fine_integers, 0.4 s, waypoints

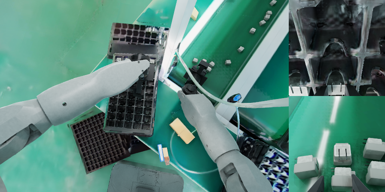R 804 -143 -12, 84 -28 -47, -32 -95 -2, 29. L 668 134 115, 18 1 -98, -8 100 0, 17. Camera 404 68 918, 20 5 -98, 19 -98 -1
80360,-14289,-1212,25276,-4334,15307,2916,66767,13364,11522,-1125,29548,92,1710

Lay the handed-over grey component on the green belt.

79111,-14386,1634,24724,-4208,15937,3036,67260,13318,13780,-1161,29537,89,1028
